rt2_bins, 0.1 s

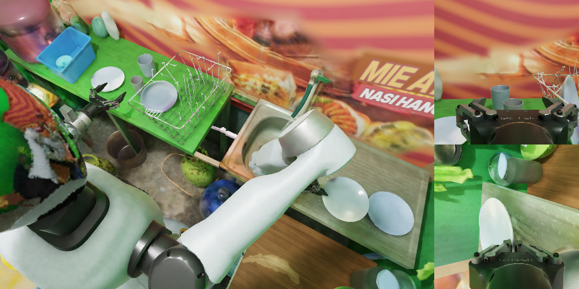R 458 -497 335, 22 -83 -51, -12 49 -86, 5. L 429 444 433, 100 0 -5, 0 -100 0, 102. Camera 28 -276 1224, 41 24 -88, 49 -87 0

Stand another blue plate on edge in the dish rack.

0 128 128 128 128 128 128 255 128 128 128 128 128 128 0
